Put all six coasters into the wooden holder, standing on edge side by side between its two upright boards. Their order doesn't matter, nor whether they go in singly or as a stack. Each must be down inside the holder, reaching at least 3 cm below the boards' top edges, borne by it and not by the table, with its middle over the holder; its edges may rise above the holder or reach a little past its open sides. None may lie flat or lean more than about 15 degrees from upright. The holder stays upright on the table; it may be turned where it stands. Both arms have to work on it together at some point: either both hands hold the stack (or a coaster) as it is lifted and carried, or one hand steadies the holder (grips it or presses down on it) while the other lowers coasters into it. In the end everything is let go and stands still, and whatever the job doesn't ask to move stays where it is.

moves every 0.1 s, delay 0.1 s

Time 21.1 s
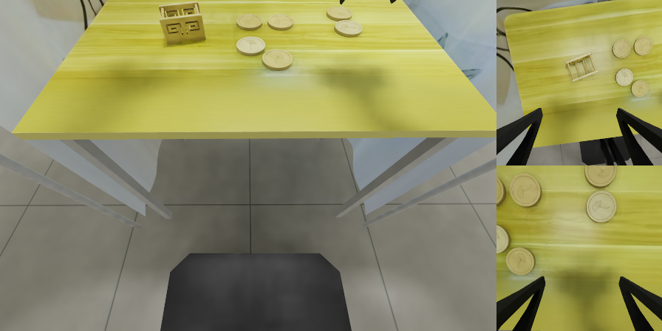C560 R559549373500594533600499503099e604496297 L449513380504595531599499488099e414482294

R517520522505502501500
R516517526507501501500
R516516522506502501500
R515518522505502501500
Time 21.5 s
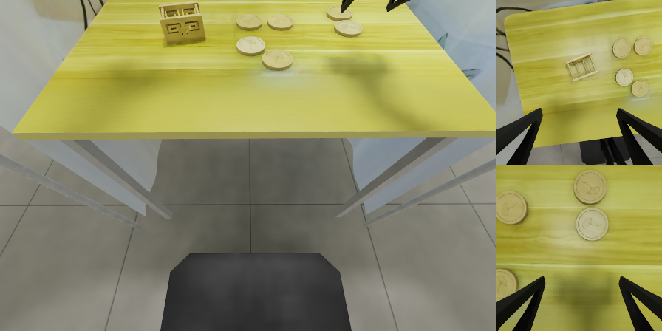C560 R565557382500591541600499502099e604503298 L449513380504595531599499488099e414482294

R513517525507500500500
R515516523506502500500
R506516519503501501500
R500511519
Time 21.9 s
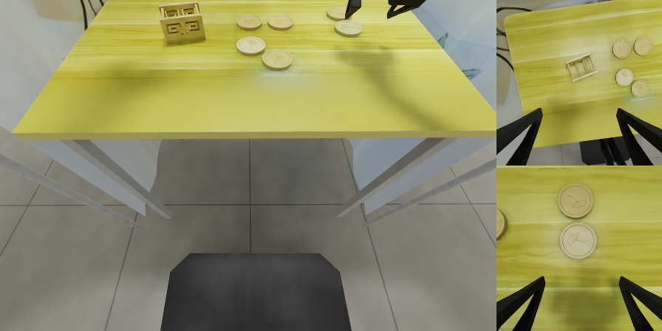C560 R571564391500588548600499502099e603508299 L449513380504595531599499488099e414482294

R500508517502501501500
R502507514
R502507511
R500506509
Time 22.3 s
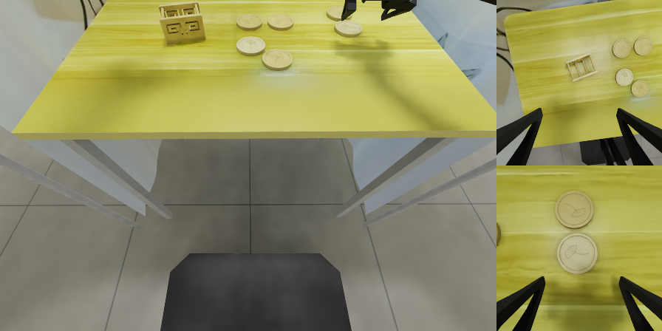C560 R572567396500587549600500501099e599510302 L449513380504595531599499488099e414482294

R498504508
R497504508
R498504508
R497504508
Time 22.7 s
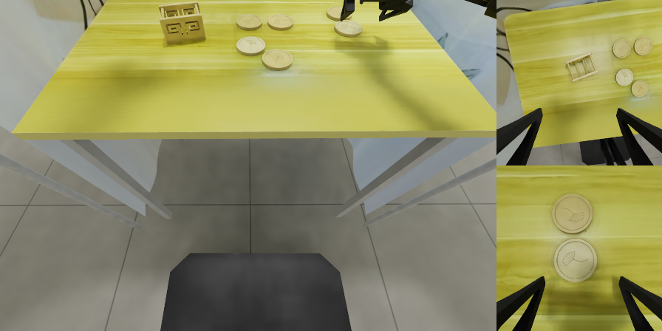C560 R572568400500587550600500501099e596511304 L449513380504595531599499488099e414482294

R497503506
R498502503
R498501501
R497501501
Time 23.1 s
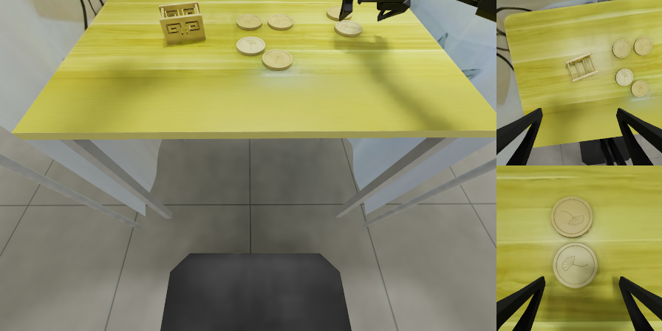C560 R572569401500587550600500501099e595512304 L449513380504595531599499488099e414482294

R497501501
R497501500
R497501500
R497500500
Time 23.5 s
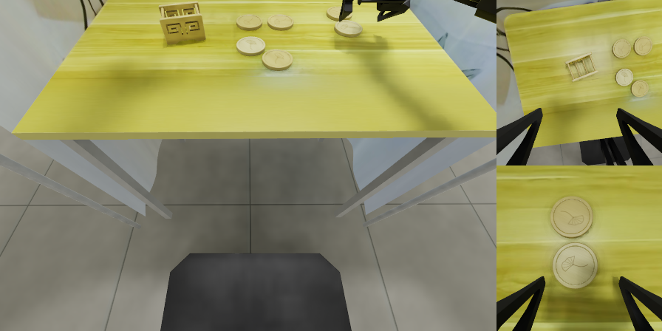C560 R572569401500587550600500501099e595512304 L449513380504595531599499488099e414482294

R498500500
hold
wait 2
R495505510
R490511520500499499500
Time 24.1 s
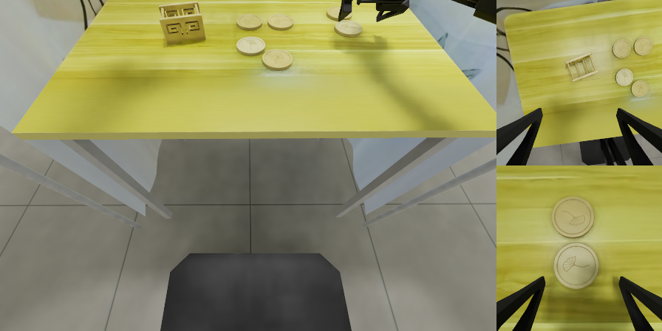C560 R570569402499587550600500502099e592513306 L449513380504595531599499488099e414482294

R494516516
R503516506
R512513500
R514510500
